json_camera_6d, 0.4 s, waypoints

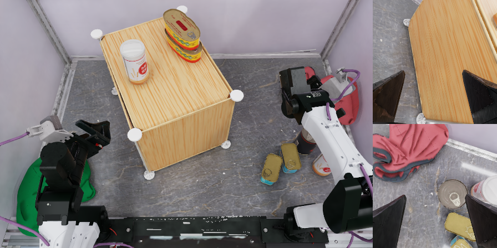R 403 -43 872, 78 -10 62, 41 83 -38, 84. L -266 17 818, -3 -75 66, 80 -42 -43, 84. Camera 961, -3 -50 -86
{"right": {"position": [0.403, -0.043, 0.872], "rotation": [0.478, -0.543, -0.690, 0.406, 0.834, -0.375], "gripper": 0.084}, "left": {"position": [-0.266, 0.017, 0.818], "rotation": [-0.600, -0.519, -0.609, 0.799, -0.416, -0.433], "gripper": 0.084}}

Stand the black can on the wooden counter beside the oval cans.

{"right": {"position": [0.375, 0.029, 0.938], "rotation": [0.397, -0.542, -0.740, 0.215, 0.839, -0.499], "gripper": 0.084}, "left": {"position": [-0.266, 0.017, 0.817], "rotation": [-0.600, -0.518, -0.610, 0.800, -0.415, -0.434], "gripper": 0.084}}
